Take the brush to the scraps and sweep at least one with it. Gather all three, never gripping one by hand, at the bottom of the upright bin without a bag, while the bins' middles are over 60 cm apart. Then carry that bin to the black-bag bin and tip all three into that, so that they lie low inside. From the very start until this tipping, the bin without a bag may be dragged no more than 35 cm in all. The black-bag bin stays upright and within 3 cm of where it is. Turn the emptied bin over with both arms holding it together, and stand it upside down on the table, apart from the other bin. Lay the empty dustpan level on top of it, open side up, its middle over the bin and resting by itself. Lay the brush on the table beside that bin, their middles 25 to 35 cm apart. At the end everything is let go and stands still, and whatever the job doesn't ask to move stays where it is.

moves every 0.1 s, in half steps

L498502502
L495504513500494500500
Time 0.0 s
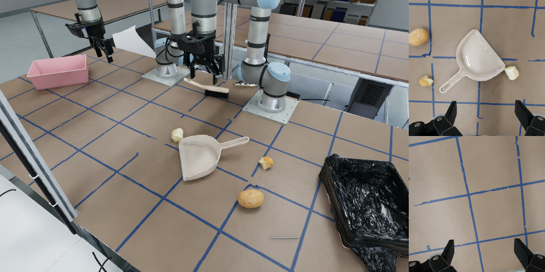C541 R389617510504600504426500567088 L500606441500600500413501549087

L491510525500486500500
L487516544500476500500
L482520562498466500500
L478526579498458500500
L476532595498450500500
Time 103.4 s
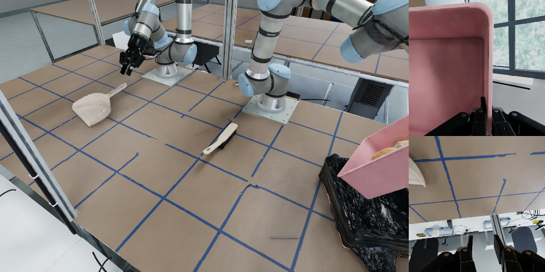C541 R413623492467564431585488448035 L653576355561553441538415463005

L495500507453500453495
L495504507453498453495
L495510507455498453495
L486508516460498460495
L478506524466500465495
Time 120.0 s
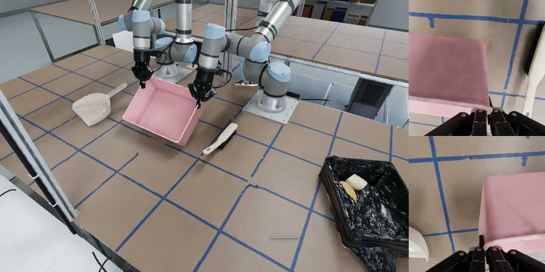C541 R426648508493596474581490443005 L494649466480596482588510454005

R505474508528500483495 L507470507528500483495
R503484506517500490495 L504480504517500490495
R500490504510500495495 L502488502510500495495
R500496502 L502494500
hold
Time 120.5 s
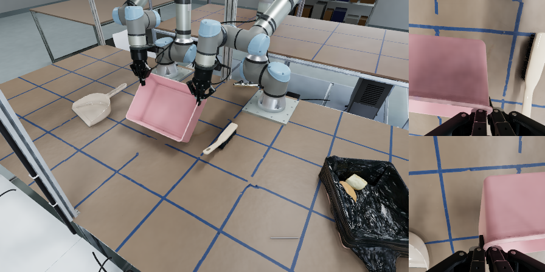C541 R426646509499599483581491442005 L494646467486599492589509455005

hold
hold
R500492504515502490495 L502490502513500491495
R503484508530502483495 L505482506528500483495
R505478510543502473495 L507478509541500473495
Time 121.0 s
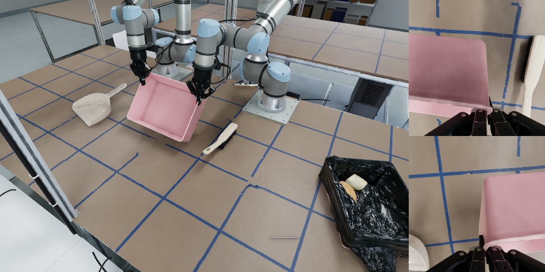C541 R427645509502599489580492441005 L495645467489599497589509455005

R505476514551500468495 L507476511551500468495
R508480515555500466495 L509480513555500466495
R508486515557500464495 L509486513558500464495
R508494515558500464495 L510494515558500464495
R508502515558500464495 L510500515560500463495
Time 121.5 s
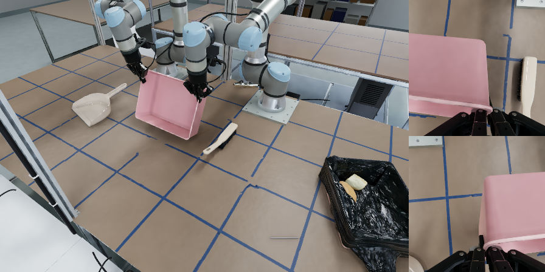C541 R428643511520597517579495439005 L496643469506597525590505457005

R508508515560500463495 L510508515560500463495
R508512515560500463495 L509512513560500463495
R507508513560500463495 L509508513558500464495
R507502513560500463495 L509500513558500464495
R507498513560500463495 L509498513558500464495
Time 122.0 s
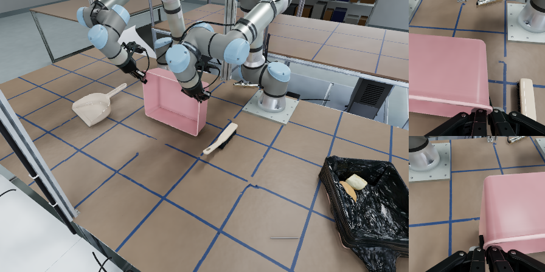C541 R429644513537581545579499438005 L497644472524581553591501458005

R507498513560500463495 L509498513558500464495
R507502513560500463495 L509502513560500463495
R505508514558500464495 L507508511560500463495
R505516514558500464495 L507516511560500463495
R505522512558500464495 L507522511560500463495
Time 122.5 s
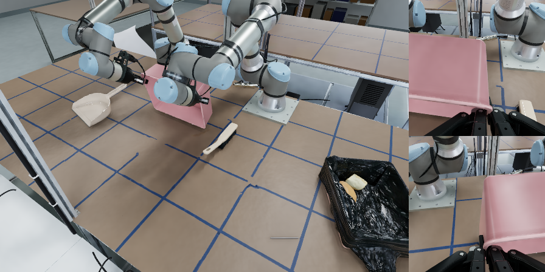C541 R430645515550555567579503439005 L498645474537555575591497458005

R505530512558500464495 L507530511558500464495
R505534512557500466495 L507534509557500464495
R505530510545500473495 L507532507545500471495
R503534508540500476495 L505534506540500476495
R503536506534500478495 L505536506534500478495
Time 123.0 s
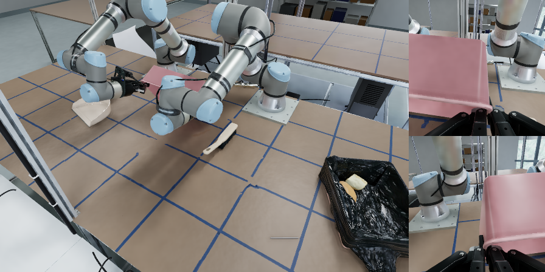C541 R431649517556527578580507440005 L499649475544527586590493457005

R503540506532500481495 L505540506532500481495
R503542506530500481495 L505542506530500481495
R503544506530500483495 L504544504528500483495
R501544506528500483495 L502544504528500483495
R500546504528500483495 L502546504528500483495
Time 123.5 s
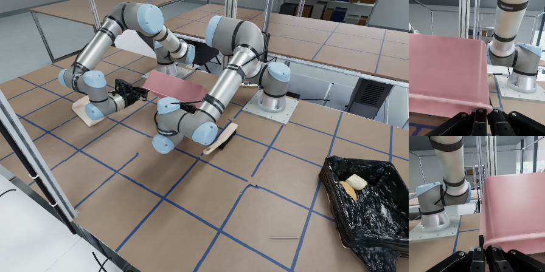C541 R432655517558509581580509441005 L500656476545509589589491455005

R500546504528500483495 L502546504528500483495
R500540504525500485495 L502540504525500485495
R500530504517500490530 L502528504517500490530
R500518502511500493530 L502518502511500493530
R500510502506500497530 L502510502506500495530
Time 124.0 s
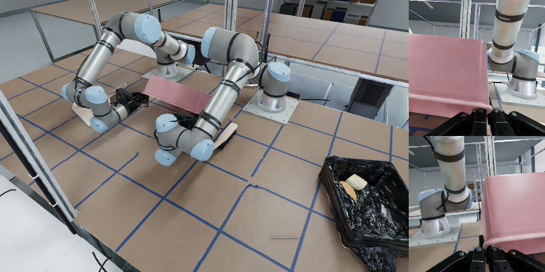C541 R432661518558496581581510442007 L500661476545496589589490454010

R500506500504500498530 L502506500502500498530
R500504500502500500525 L500502500500500500520
R500502500500500500510 L500502500500500500506
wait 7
R495508494494500503500 L497510494494500503500
R493518487488500505500 L493518487491502507500
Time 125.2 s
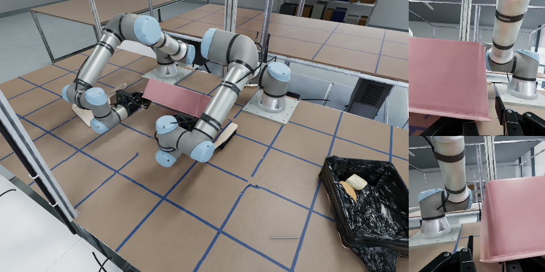C541 R432661518558495581581510442035 L500661476545495589589490455035

R488526481483498508500 L488528481485502512500
R485532475479498508500 L485532475481502514500
R483536474477498510500 L483536474480504516500
R486528477481498508500 L488528479483502514500
R488530477481498508500 L488528479485504514500
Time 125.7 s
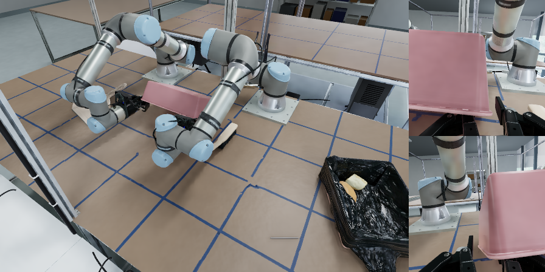C541 R430666515558506581581507442035 L498667473546506589589492454035

R488530477483496508500 L488528479485504514500
R485534475481496508500 L486530477483504514500
R485536473481496508500 L483534476483504514500
R485540473479496508500 L483536476481504514500
R485538473481496508500 L483534476483504514500
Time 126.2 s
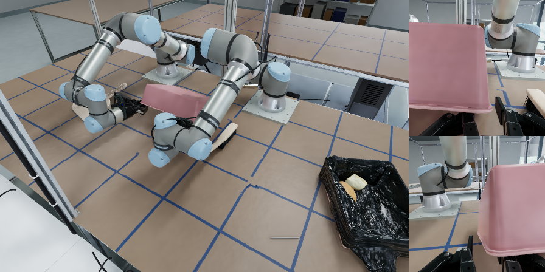C541 R428671511556517581582505443035 L496672469547516587588495453035

R485540473481496508500 L483534476483504514500
R485540473481496508500 L483534476483504514500
R485540473481496508500 L483536474481504514500
R485542473479496510500 L483536474481504514500
R485542473479496510500 L483536474481506514500
